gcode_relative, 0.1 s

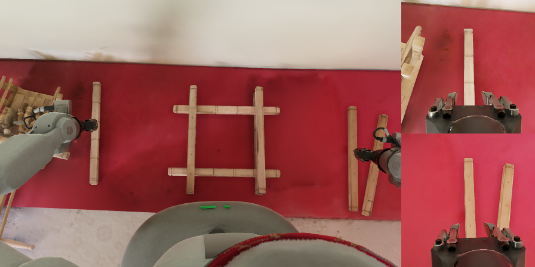R 390 -479 89, 35 -2 -94, -8 -100 0, 45. L 468 430 90, 35 3 -94, 8 -100 0, 46. Camera 114 47 1247, 27 1 -96, 2 -100 0

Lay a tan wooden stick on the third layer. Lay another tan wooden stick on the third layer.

T1 G91 G1 X0.7 Y0.2 Z-10.1 A0.0 B0.0 C0.0 S45.8
T2 G91 G1 X0.6 Y-0.6 Z-10.3 A0.0 B0.0 C0.0 S45.3
